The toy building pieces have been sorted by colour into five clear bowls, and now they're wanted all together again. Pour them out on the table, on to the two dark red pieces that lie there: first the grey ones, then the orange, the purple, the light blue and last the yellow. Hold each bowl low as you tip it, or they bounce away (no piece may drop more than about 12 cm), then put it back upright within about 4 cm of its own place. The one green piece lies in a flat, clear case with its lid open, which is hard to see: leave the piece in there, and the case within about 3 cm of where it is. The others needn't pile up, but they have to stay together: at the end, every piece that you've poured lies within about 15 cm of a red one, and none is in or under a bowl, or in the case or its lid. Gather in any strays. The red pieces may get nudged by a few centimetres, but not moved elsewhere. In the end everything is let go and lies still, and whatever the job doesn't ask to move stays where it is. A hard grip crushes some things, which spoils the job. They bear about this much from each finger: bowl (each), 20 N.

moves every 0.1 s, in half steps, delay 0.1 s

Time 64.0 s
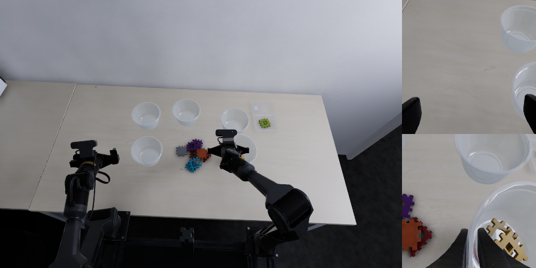C560 R532724367501577564600501498007 L410707348489566575599500515098

R385458519509506575500
R386460521509504575500
R390466523507504576500
R394476524503502576500
R402486525499500577500
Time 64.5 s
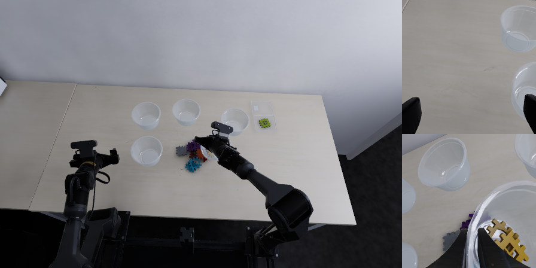C560 R511716371468565569587550494007 L410707348489566575599500515098

R410490524499496577500
R431490526497498575500
R448492522494500573500
R468498518492502569500
R479500512491502563500
